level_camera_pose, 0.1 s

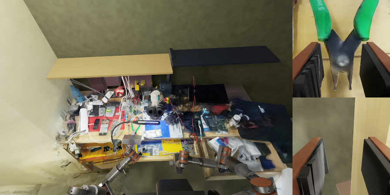R 194 1261 363, -2 94 35, -3 -35 94, 25. L -143 1190 575, 4 67 74, 100 0 -6, 26. Camera 1226, -2 77 64, 100 3 0
R548815341498594535497465594025 L464797394504567574600500494026

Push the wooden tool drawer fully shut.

R548815344499594535497465594026 L464799394504567574600500494000
